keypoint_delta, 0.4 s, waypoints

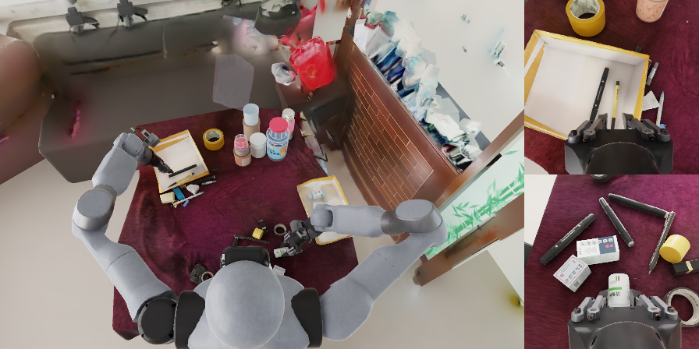R 86 1294 451, -49 87 -12, -23 0 97, 33. L -411 1192 797, 27 93 26, 69 0 -72, 25. Camera 1313, 0 84 54, 100 0 0

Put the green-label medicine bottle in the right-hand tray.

R500480502497501511503500490 L499486499502500497496499504
